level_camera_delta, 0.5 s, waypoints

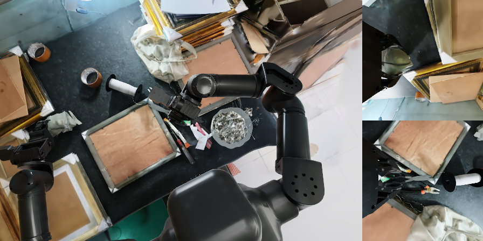R -25 881 166, -20 97 11, 48 0 88, 43. L -569 901 96, -19 81 55, -15 -58 80, 70. Camera 967, 0 99 14, 100 0 0

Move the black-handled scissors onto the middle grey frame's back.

R500500501500500500499 L501502498499500500535
